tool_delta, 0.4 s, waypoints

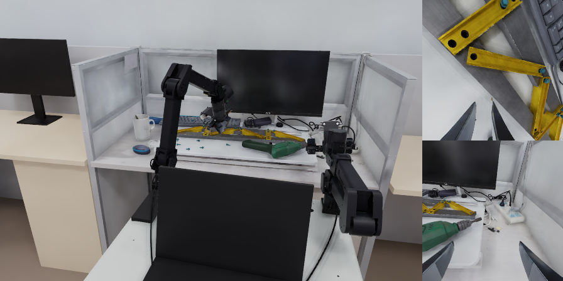R 459 482 1133, 21 11 97, 98 -11 -19, 88. L 54 537 1390, 12 92 37, 65 -36 67, 21. Camera 593, 0 39 92, 100 -1 0

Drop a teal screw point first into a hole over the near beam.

R500500500 L464485498519476452501
